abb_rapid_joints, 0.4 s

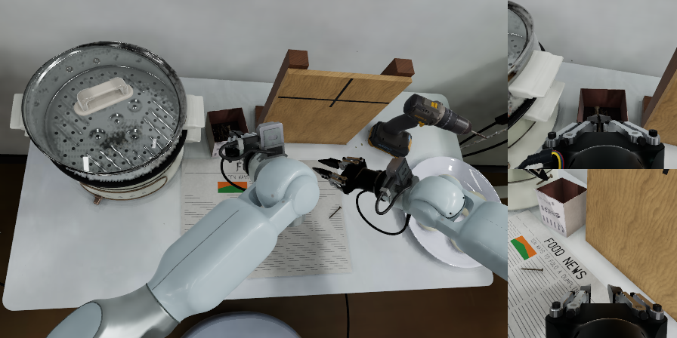R joints -5 41 -58 80 60 -16 -9, 593 -139 71, 50 51 -70, 73 -68 4, 27. L joints 18 -73 29 -81 -87 22 -75, 648 87 134, 66 18 -73, 25 -97 -1, 5. Camera 304 196 864, 33 -20 -92, -7 -98 18
T_ROB_R: MoveAbsJ [-5.2,40.9,-58.0,80.1,59.8,-15.7,-8.8], vmax, fine, tool0;
T_ROB_R: g_MoveTo 27.3;
T_ROB_L: MoveAbsJ [18.1,-73.3,28.8,-80.7,-87.1,21.6,-74.7], vmax, fine, tool0;
T_ROB_L: g_MoveTo 5.1;

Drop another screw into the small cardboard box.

T_ROB_R: MoveAbsJ [-3.3,42.4,-61.1,70.5,55.4,-12.8,-21.0], vmax, fine, tool0;
T_ROB_R: g_MoveTo 28.8;
T_ROB_L: MoveAbsJ [14.0,-75.3,30.5,-73.6,-88.4,22.2,-71.4], vmax, fine, tool0;
T_ROB_L: g_MoveTo 0.0;
